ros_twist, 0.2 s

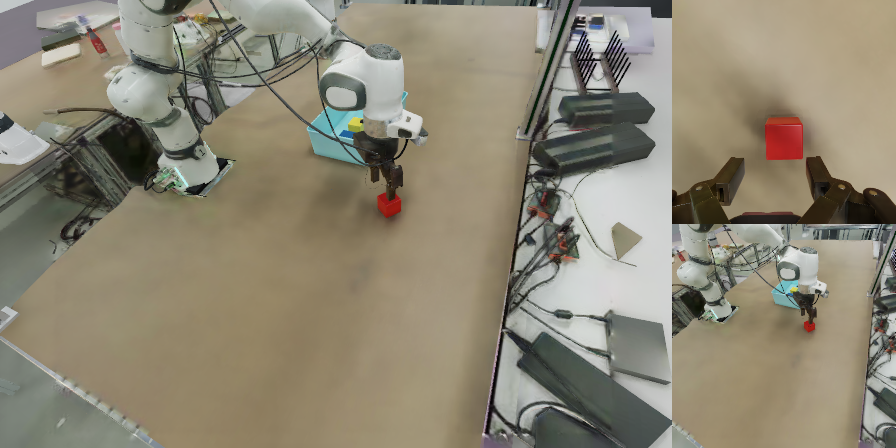R 649 54 82, 0 -3 -100, 77 -64 2, 64. Camera 886 -596 734, -35 56 -75, 90 41 -11

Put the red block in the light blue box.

twist: {linear: {x: -0.002, y: 0.000, z: 0.008}, angular: {x: 0.00, y: -0.01, z: 0.01}}
gripper: {position: 0.064}
